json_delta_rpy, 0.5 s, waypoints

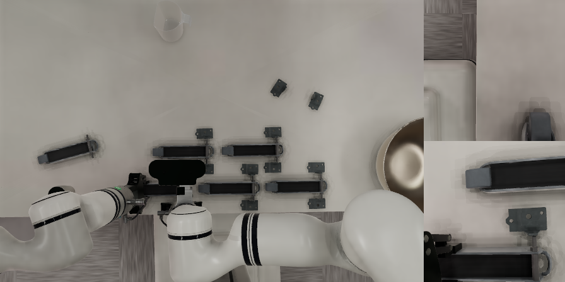R 166 92 26, -6 14 -99, -1 -99 -14, 12. L 201 180 20, 0 -11 -99, 100 0 0, 30. Camera 295 20 720, 3 0 -100, -2 -100 0

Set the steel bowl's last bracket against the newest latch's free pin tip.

{"right": {"position": {"x": 0.6, "y": -0.6, "z": -0.2}, "rotation": {"roll": 0.0, "pitch": 0.0, "yaw": -0.1}, "grip": 0.42}, "left": {"position": {"x": -0.1, "y": 0.0, "z": 0.0}, "rotation": {"roll": 0.0, "pitch": -0.1, "yaw": 0.0}, "grip": 0.00}}
